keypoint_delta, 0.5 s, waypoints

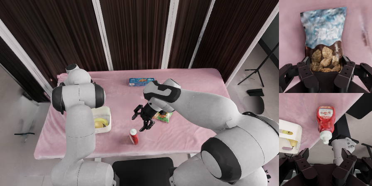R -33 884 396, -60 70 -38, 53 0 -85, 78. L -453 1085 738, 0 100 0, 78 -1 -62, 68. Camera 1102, -2 82 57, 100 2 0

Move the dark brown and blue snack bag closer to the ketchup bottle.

R500500500497500504502500496 L500485500503500497496499502
